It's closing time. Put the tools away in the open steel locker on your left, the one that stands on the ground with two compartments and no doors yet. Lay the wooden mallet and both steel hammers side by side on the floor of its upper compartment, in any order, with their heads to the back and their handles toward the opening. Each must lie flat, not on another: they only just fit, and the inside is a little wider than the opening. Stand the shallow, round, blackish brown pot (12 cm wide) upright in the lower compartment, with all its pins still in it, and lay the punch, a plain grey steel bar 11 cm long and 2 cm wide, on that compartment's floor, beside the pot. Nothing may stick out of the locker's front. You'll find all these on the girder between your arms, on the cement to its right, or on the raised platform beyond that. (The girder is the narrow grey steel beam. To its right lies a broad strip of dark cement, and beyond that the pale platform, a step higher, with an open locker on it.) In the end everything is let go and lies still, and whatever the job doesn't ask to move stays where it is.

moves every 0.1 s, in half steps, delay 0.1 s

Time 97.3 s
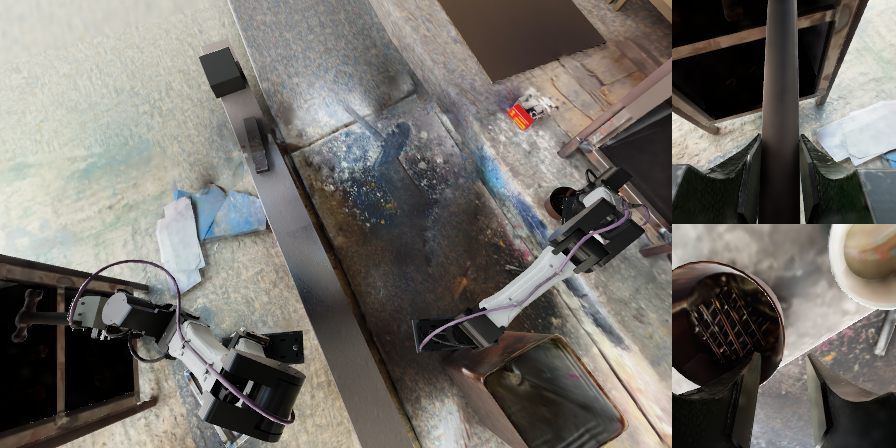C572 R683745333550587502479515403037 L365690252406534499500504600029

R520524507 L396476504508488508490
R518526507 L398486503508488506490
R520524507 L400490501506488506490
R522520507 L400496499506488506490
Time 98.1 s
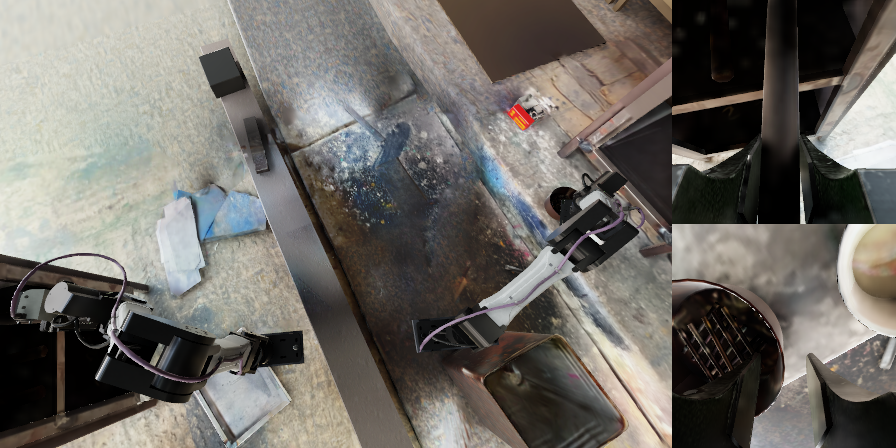C572 R686752333551586502480514403037 L336692255406533492492503600029

R510502509 L402508489504484504490
R510502509 L403512487504484504490
R508504506 L405516485504482504490
R508504506 L407520483504482502490
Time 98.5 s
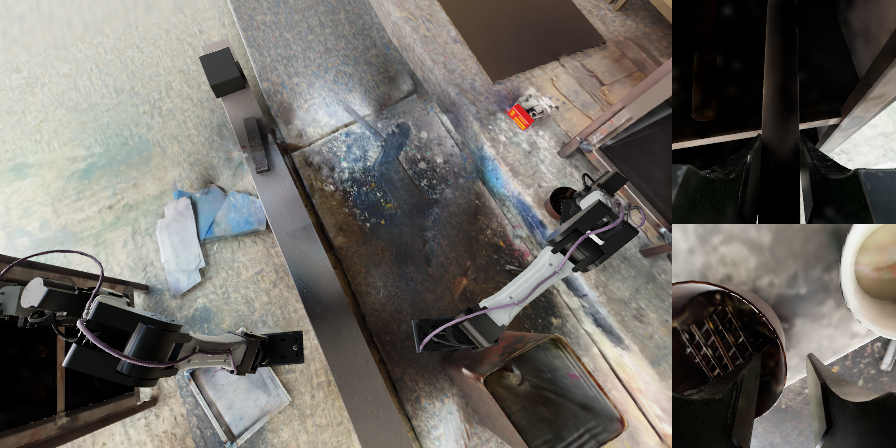C572 R686752334551586503480515403037 L322694257406532489489502599029

R506504504 L409524479502482502490
R502502502 L409524477502484500490
L411526475502486498490
L415530471502488494490
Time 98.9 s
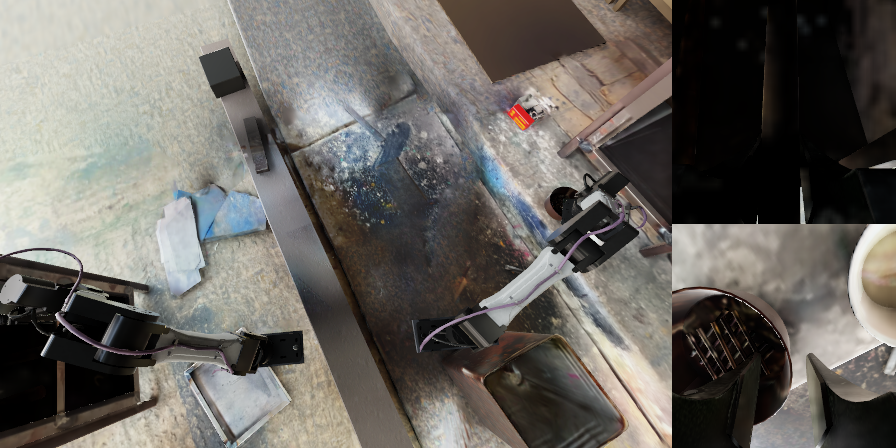C572 R687752335551586505482516403037 L307696257405529486486500599029

L421534470501490490490
L428540468501492486490
R498502498 L437544471501494484490
L455546476501496482490
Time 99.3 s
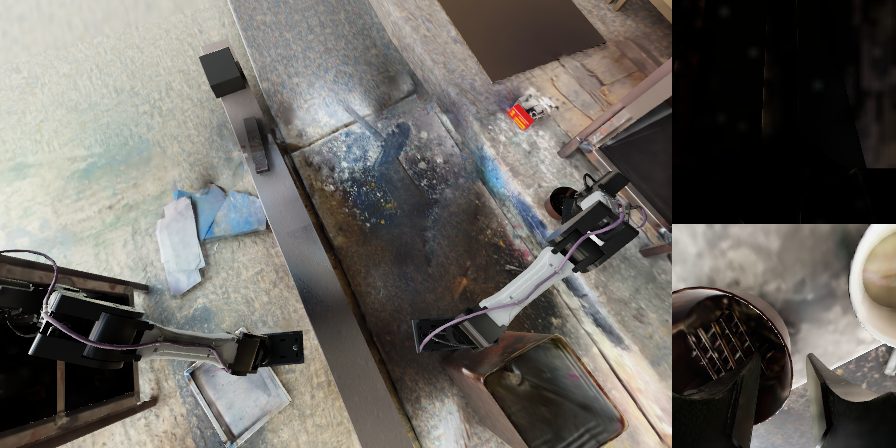C572 R687752335551586505482517403037 L293696255405528483482500598029

L467550482501500480490
L475552487503502480490
L474550491503502482490
L479548489503502482490
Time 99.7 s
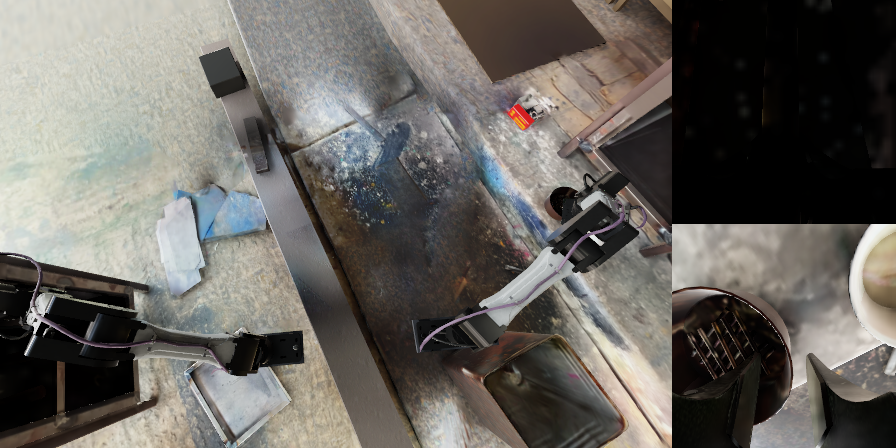C572 R687752335551586505482517403037 L287699254407531482482500598029

L485542487503500484490
L489540487503500486490
L489540485503500486490
L487542487503500488490
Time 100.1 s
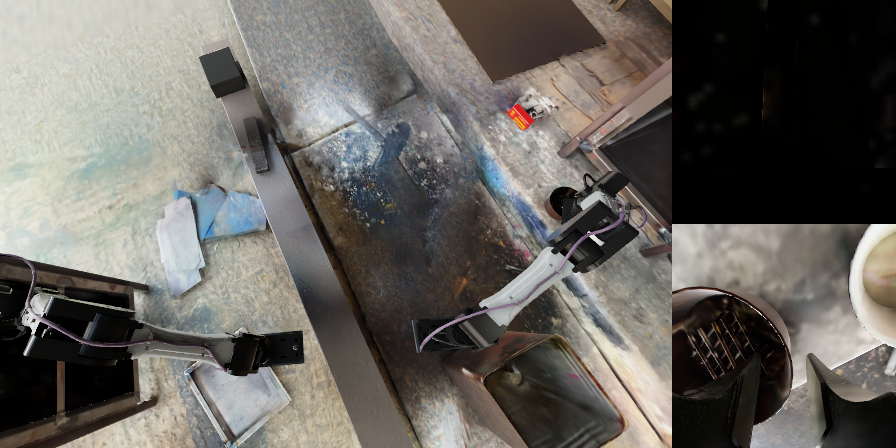C572 R687752335551586505482517403037 L285701254408534483483501598029

R498502498 L487542487505500486490
L493540488503500488490
L497536488503500488490
L499530490503500490490
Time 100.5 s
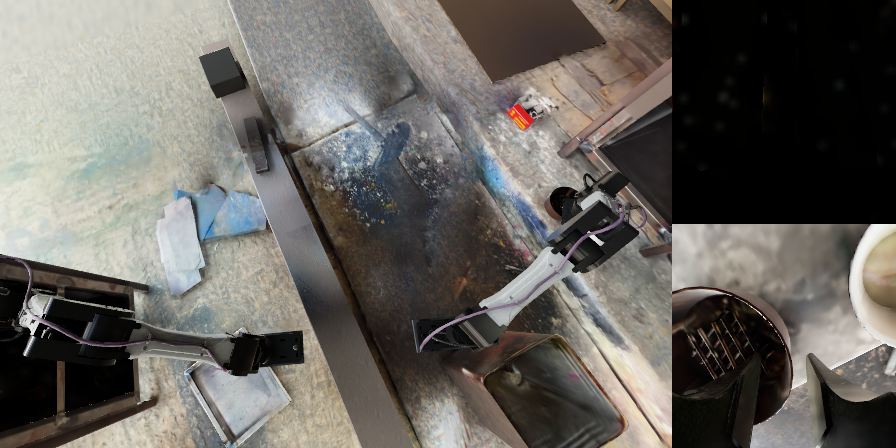C572 R687752335551586505482517403037 L283703253408536484483501599029

L499528490503498490490
L499528490503498490490
L499528490503500490490
L499526490502500492490
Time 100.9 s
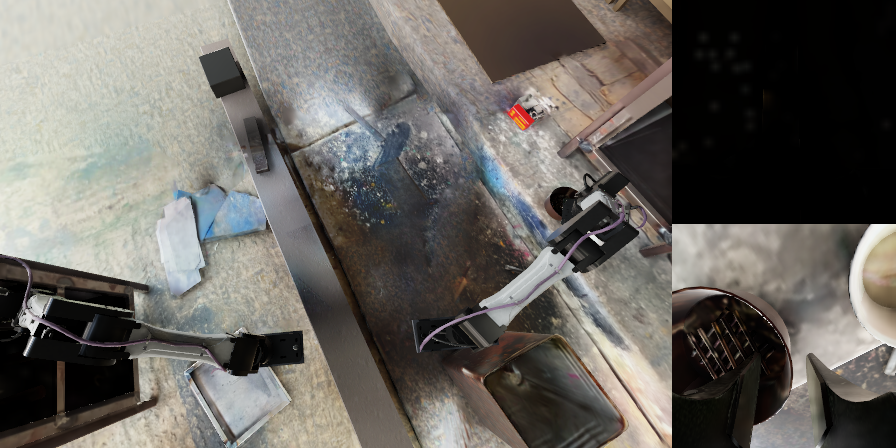C572 R687752335551586505482517403037 L283704253409537484483501599029

L502522492502500494490
L504522494500498494490
L506522494498498494490
L506520494498498494490
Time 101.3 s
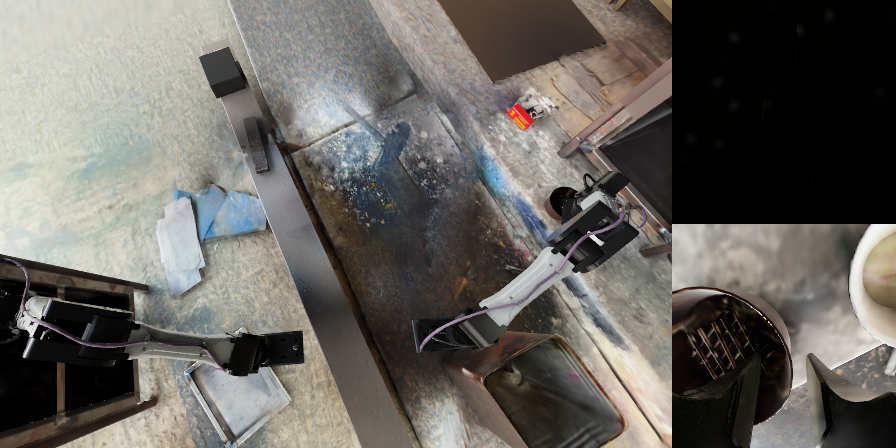C572 R687752335551586505482517403037 L282704253409538485483499599029

L506520494498498494490
L506520496498498494490
L506520496498498494490
L506520496498500494490
L506520496498500494490
L506518496498500494490
L506518496498500494490
L506518496498500494490
L506518496
L506518496
L506518496
L506518496
L506518496
L506516496
L506516496
R498502500500502500463 L506516496498500496522
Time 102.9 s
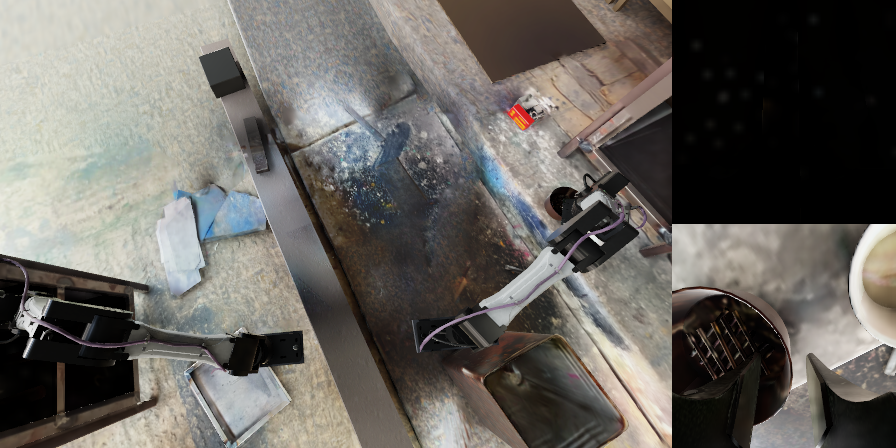C572 R687752335551586505482517403037 L282704253409538485483499599029

R498502500500500500463 L506516496498500496522
R496502496498502502482 L506516496498500496520
R496502498 L508516502498500494500
R496502498 L510516507498500494500
